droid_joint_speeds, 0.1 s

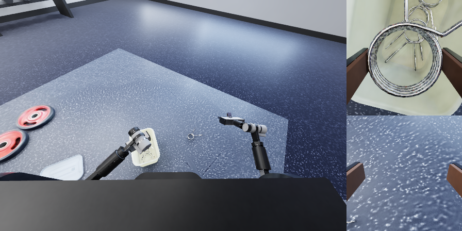R joints 110 -78 -87 -77 17 52 -7, 690 -456 233, 72 2 -69, 1 -100 -2, 74. L joints -90 -102 142 -98 16 107 -83, 448 196 207, 11 8 -99, 58 -81 0, 59. Torso joints 173. Base. Camera 136 -1 1028, 58 -3 -81, -1 -100 3

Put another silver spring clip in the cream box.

[0.00, 0.00, 0.00, 0.00, 0.00, 0.00, 0.00, 0.00, -0.02, 0.19, 0.17, 0.52, -0.28, -0.60, -0.44, 0.76, 0.000, 0.000, 0.000, 0.00]
